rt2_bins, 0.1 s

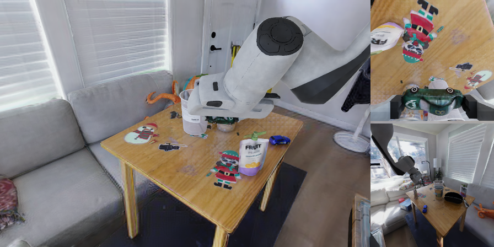R 534 127 152, 44 -38 -81, 75 65 10, 72. Camera 332 592 431, 49 -71 -52, -82 -57 1

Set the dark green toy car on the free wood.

0 131 144 124 133 136 113 33
